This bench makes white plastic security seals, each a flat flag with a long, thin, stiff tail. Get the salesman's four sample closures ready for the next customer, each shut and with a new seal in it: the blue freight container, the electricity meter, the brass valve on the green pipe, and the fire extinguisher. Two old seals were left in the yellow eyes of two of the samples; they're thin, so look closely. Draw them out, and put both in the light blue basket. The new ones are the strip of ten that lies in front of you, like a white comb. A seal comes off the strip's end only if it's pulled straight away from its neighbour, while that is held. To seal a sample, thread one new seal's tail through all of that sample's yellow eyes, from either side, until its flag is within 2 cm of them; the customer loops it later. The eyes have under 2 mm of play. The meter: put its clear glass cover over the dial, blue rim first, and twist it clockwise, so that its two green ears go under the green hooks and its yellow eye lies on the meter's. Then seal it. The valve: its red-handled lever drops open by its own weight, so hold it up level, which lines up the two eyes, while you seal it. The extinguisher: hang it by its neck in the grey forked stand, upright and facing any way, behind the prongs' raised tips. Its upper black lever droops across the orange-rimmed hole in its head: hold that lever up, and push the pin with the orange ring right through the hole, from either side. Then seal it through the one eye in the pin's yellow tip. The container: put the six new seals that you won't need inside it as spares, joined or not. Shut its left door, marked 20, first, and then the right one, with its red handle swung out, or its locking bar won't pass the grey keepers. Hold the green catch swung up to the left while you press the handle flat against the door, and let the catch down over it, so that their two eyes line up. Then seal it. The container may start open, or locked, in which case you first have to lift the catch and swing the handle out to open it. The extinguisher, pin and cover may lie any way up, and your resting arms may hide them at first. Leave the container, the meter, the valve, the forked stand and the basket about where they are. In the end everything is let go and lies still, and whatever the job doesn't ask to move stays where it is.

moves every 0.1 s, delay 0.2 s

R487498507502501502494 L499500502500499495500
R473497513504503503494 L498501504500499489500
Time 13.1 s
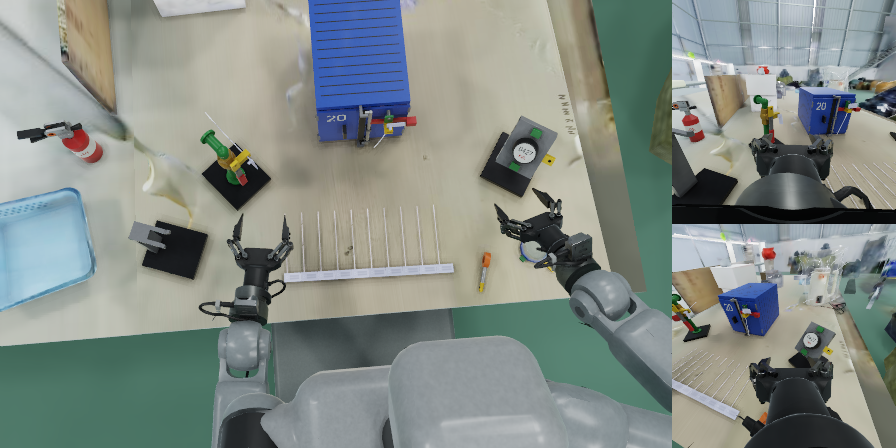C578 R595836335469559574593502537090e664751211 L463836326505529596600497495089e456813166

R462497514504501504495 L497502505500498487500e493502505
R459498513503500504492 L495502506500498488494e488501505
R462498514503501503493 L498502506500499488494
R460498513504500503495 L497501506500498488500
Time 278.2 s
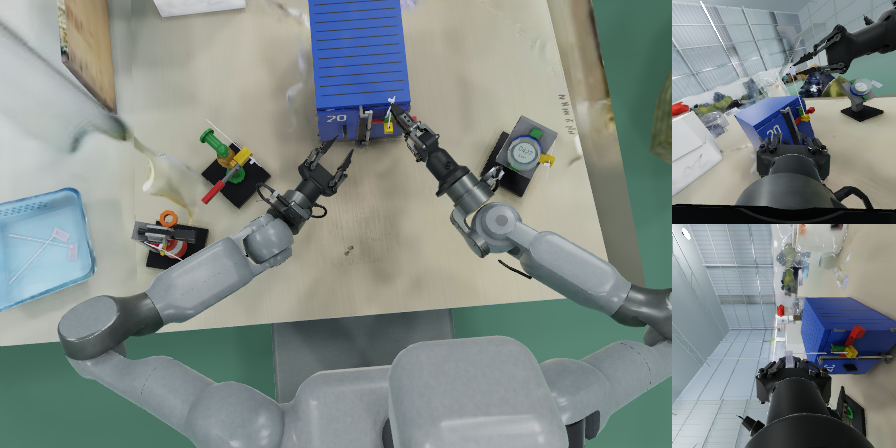C578 R528800372439501579501600499019e650786259 L506833363551531580574533441044e399778256

R500502500
R500502500
R500502500
R501502500
R501502500
R500502500
hold
R501501500
R502501500
R502502500
R501502500
R501503500
R501504500
R500503500
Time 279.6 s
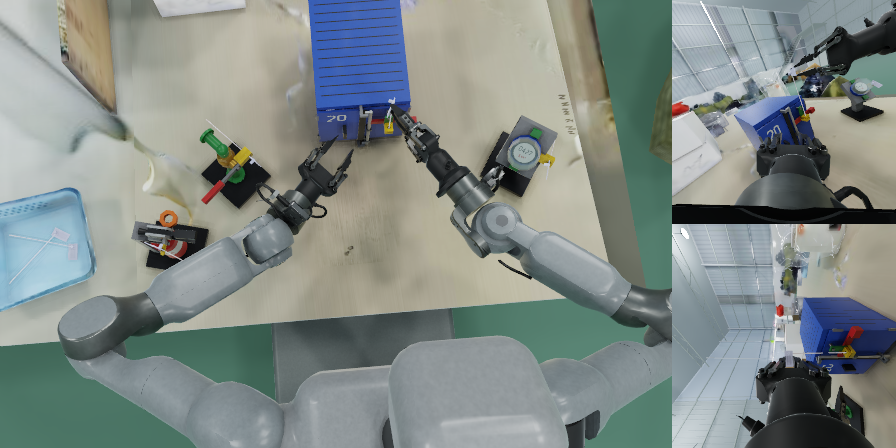C578 R529801371439502579501600499019e650787259 L506833363551531580574533441044e399778256

hold
hold
hold
hold
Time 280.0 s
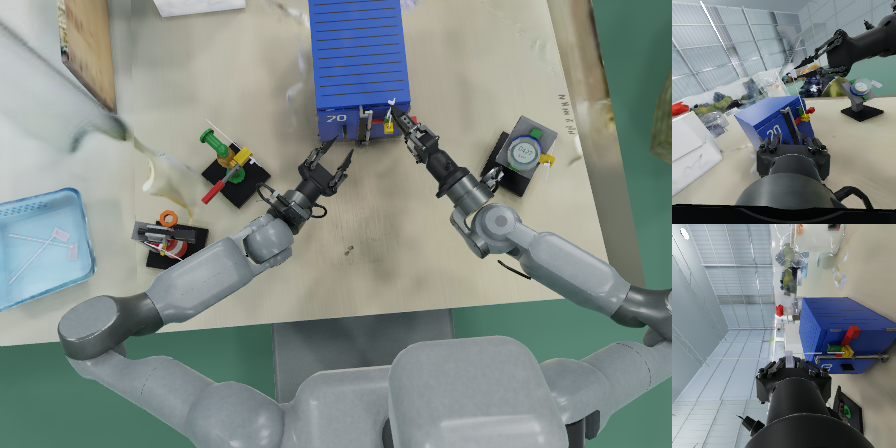C578 R529802371439501579501600499019e650787259 L506833363551531580574533441044e399778256

R500507500
R500514500
R500523499501500500500
R500527497
R501534497502500501500
R501534497503500502500
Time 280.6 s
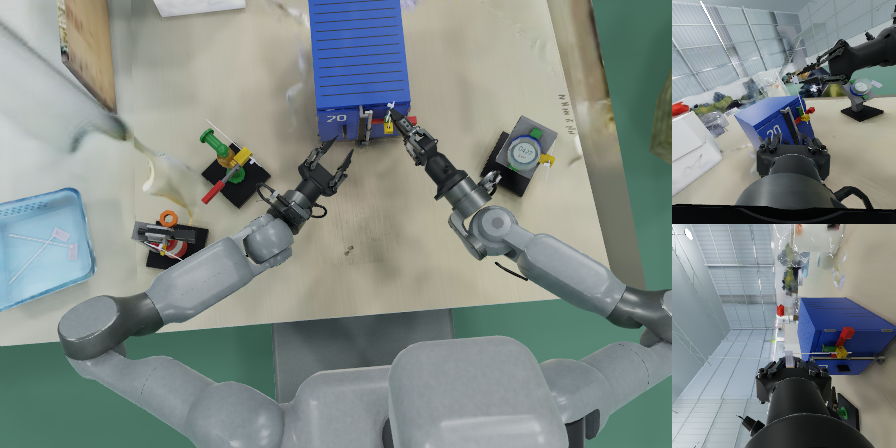C578 R529808371439500579501600501019e649790259 L506833363551531580574533441044e400778256

R501526499
R500521499
R499517500502500501500
R500521499
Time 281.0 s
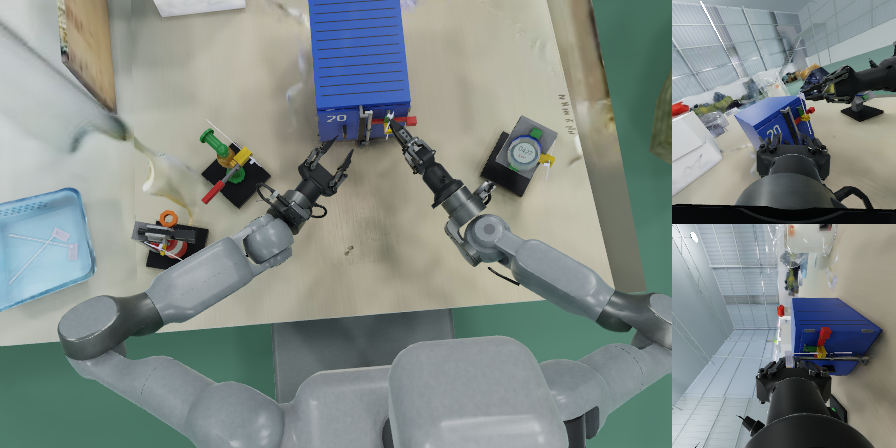C578 R529819371439496579499600505019e646794257 L506833363551531580574533441044e400778256

R500516499
R500510500
R499509500
R499510500
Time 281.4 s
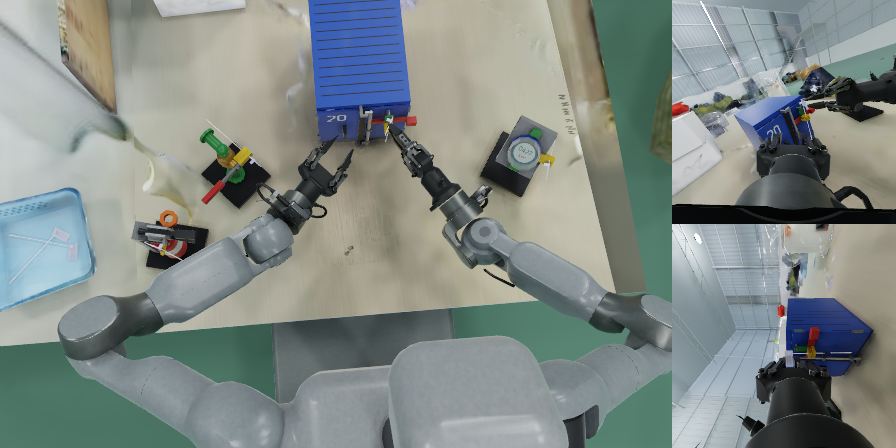C578 R529824371439495579499600506019e645797257 L506833363551531580574533441044e400778256

R499509500
R500505500
R500505500
R499506501
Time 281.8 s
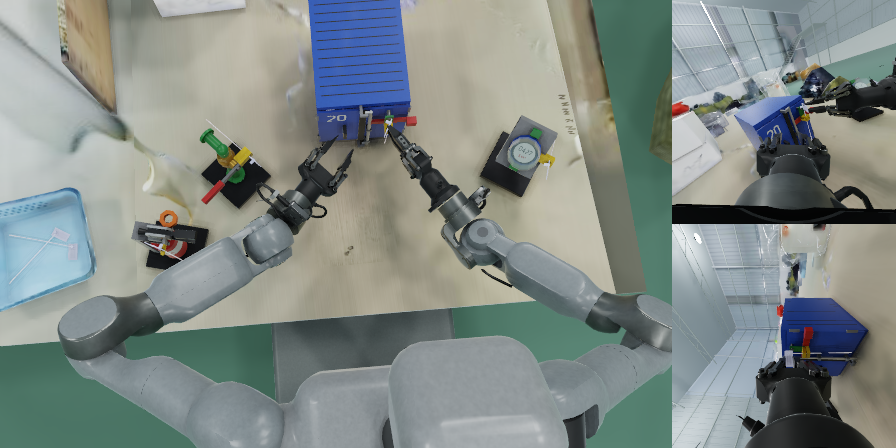C578 R529827371439495579499600505019e644798257 L506833363551531580574533441044e400778256

R499508501
R500504500
hold
hold
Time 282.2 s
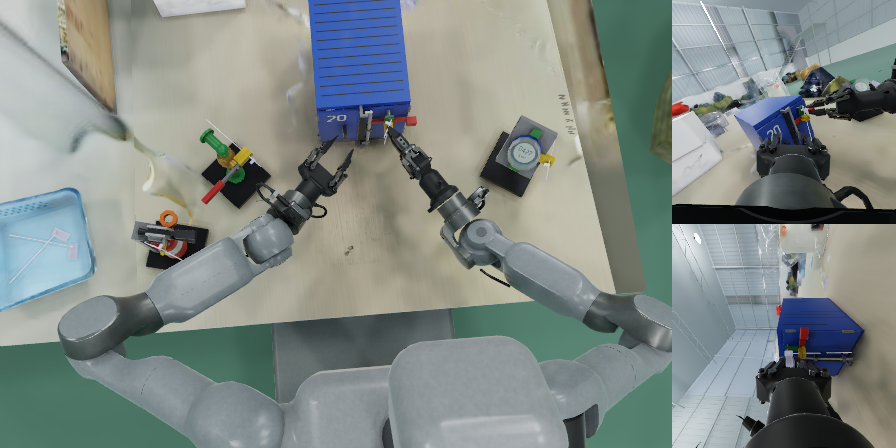C578 R529830371439495579499600505019e643799257 L506833363551531580574533441044e400778256

hold
hold
R500500500501500500514
R500500500501500500509
R500501500500500500506
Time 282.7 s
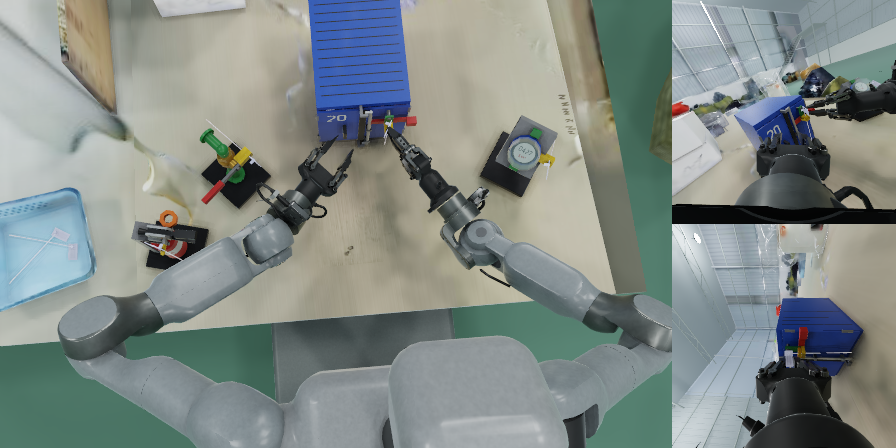C578 R529829371439494579499600506021e643799257 L506833363551531580574533441044e400778256

hold
hold
hold
R507501491
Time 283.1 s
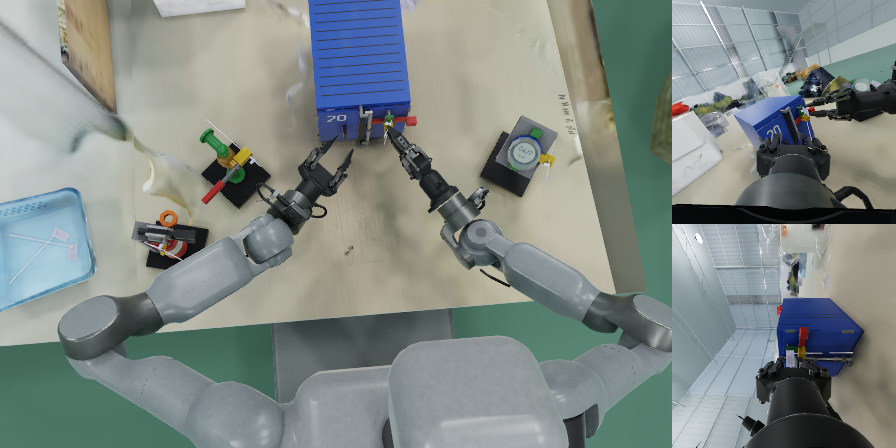C578 R529829371439494579499600506027e643799257 L506833363551531580574533441044e400778256

R513502483
R516503482
R510502490
R508501492
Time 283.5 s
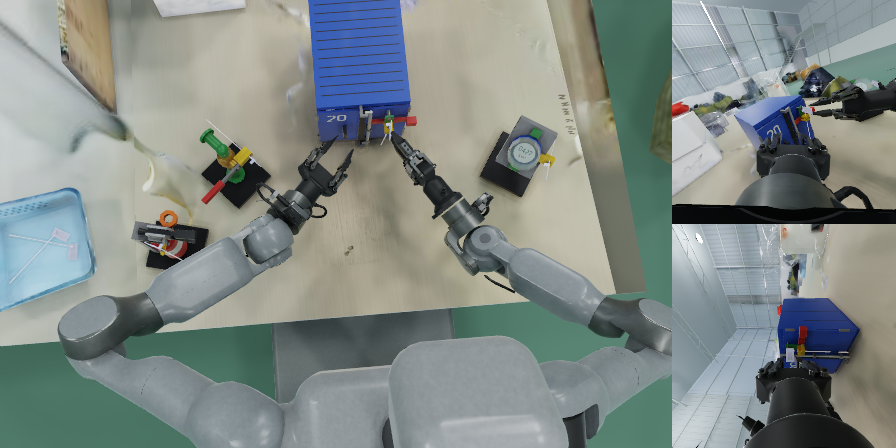C578 R532830366439494579498600506027e646797255 L506833363551531580574533441044e400778256

R508500491
R509501491
R508501493
R507501495
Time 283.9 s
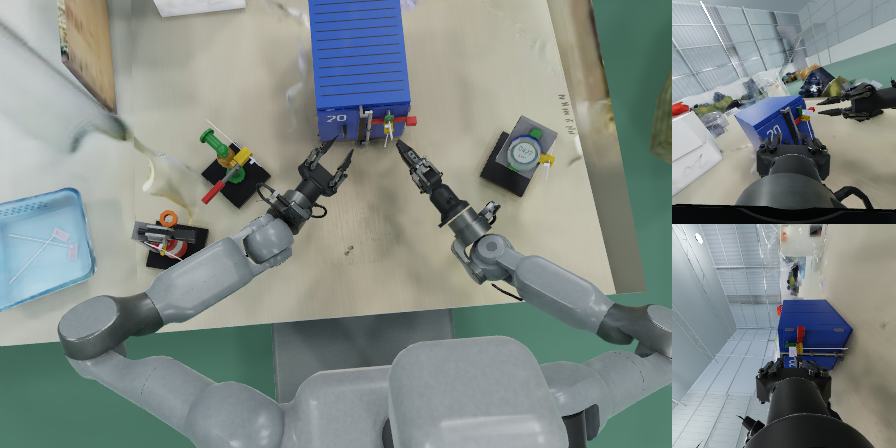C578 R535830362439494579499600506027e648794252 L506833363551531580574533441044e400778256

R506501495
R506500495
R506500495
R504500497
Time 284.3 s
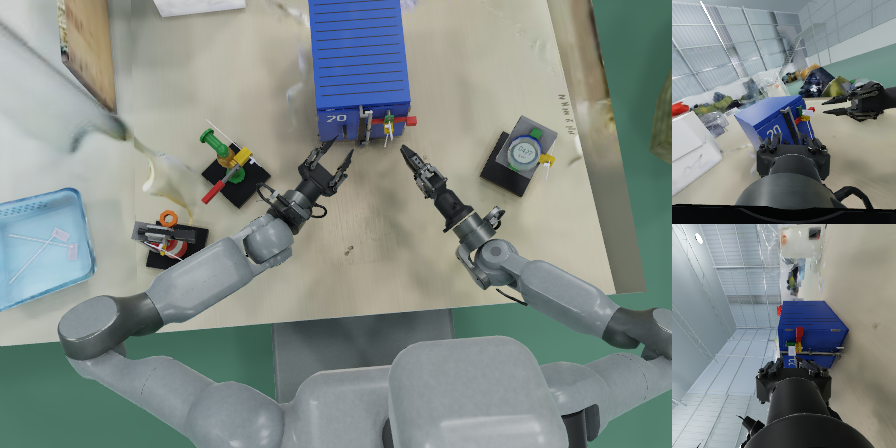C578 R537830360439494579499600506027e650793251 L506833363551531580574533441044e400778256

R502500499
hold
hold
hold
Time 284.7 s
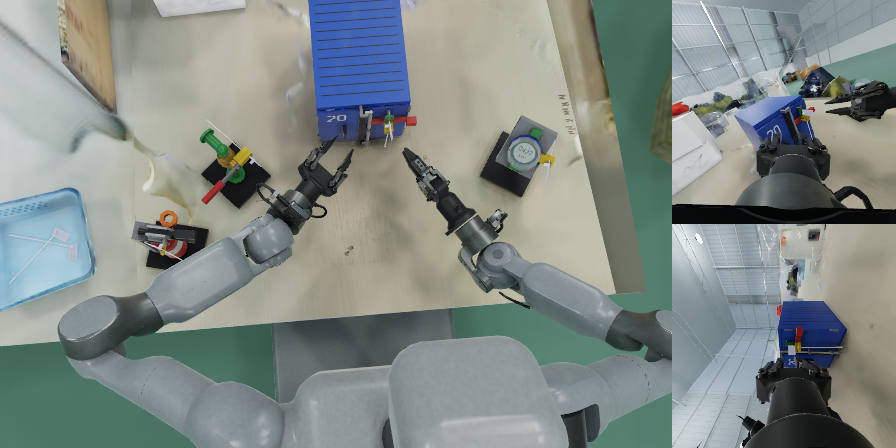C578 R538830359439495579499600506027e650792250 L506833363551531580574533441044e400778256

hold
hold
hold
hold
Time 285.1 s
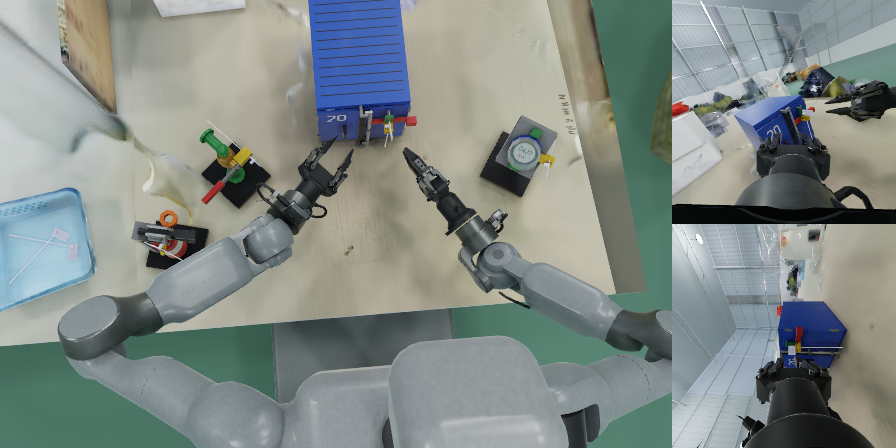C578 R538830359439495579499600506027e651792250 L506833363551531580574533441044e400778256

hold
hold
hold
hold
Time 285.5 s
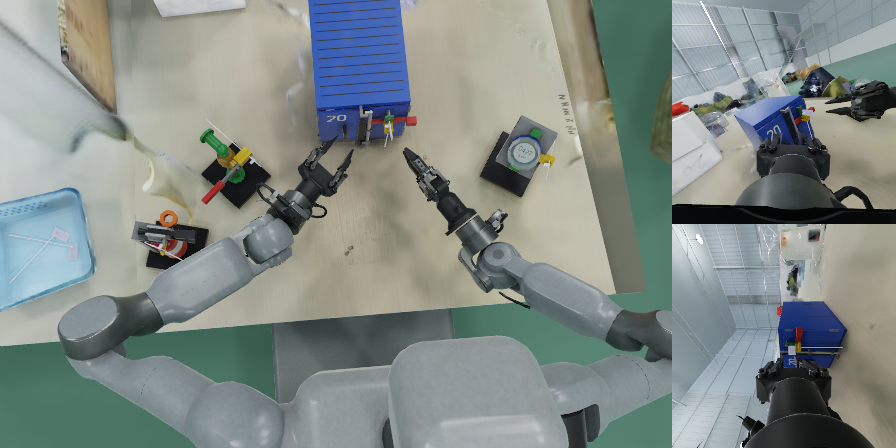C578 R538830359439495579499600506027e651792250 L506833363551531580574533441044e400778256

hold
hold
hold
hold
